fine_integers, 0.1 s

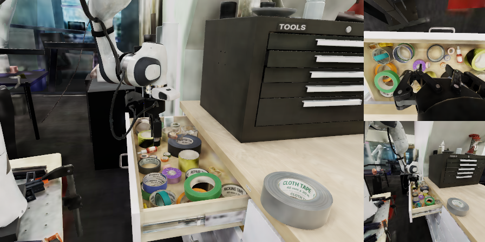R 451 229 -28, 2 -1 -100, 22 98 0, 76. Camera 172 -532 355, 42 83 -35, 90 -44 5
45071,22931,-2810,3383,30992,-118,7596

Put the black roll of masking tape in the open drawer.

43561,22266,-1140,3285,31253,-37,8738
